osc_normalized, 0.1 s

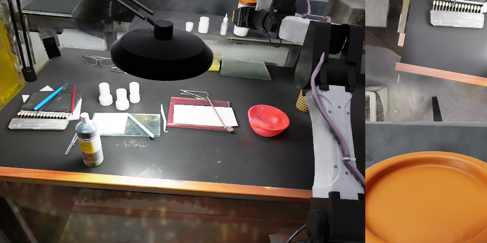R 711 -371 234, 96 23 -17, 23 -97 -4, 56. L 276 359 303, 45 0 -89, -1 -100 -1, 94. Camera -145 3 484, 75 -17 -63, -16 -98 8

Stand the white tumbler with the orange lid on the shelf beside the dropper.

[0.000, 0.000, 0.000, 0.000, 0.000, 0.000, -0.68, 0.000, 0.000, 0.000, 0.000, 0.000, 0.000, -1.00]
